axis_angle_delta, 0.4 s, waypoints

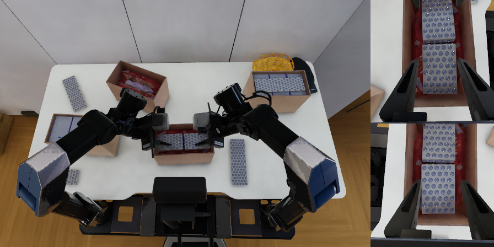R 231 -40 171, -3 70 -71, 100 6 2, 53. L 228 55 172, 5 -71 -70, -100 -5 -2, 52. Camera -12 -16 861, 38 2 -92, 2 -100 -2

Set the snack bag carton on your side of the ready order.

right position: -0.4 -4.5 0.6; rotation: -0.50 -0.84 -0.22 12.2; gripper: 0.0
left position: -0.7 5.6 0.1; rotation: -0.33 -0.90 0.30 12.0; gripper: 0.0
